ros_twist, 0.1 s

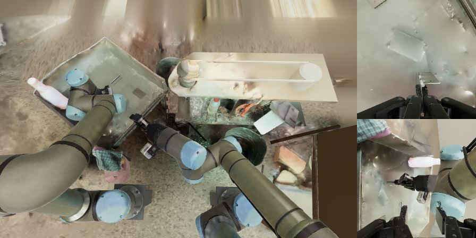R 319 182 792, 52 74 -43, 24 35 90, 46. L 473 422 546, 1 0 -100, -94 -33 0, 3. Camera 77 0 1461, 35 2 -94, 2 -100 -1

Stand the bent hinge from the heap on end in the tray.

right_twist: {linear: {x: 0.000, y: 0.000, z: 0.000}, angular: {x: 0.00, y: 0.00, z: 0.00}}
right_gripper: {position: 0.045}
left_twist: {linear: {x: -0.001, y: 0.000, z: -0.003}, angular: {x: 0.00, y: 0.00, z: 0.00}}
left_gripper: {position: 0.000}
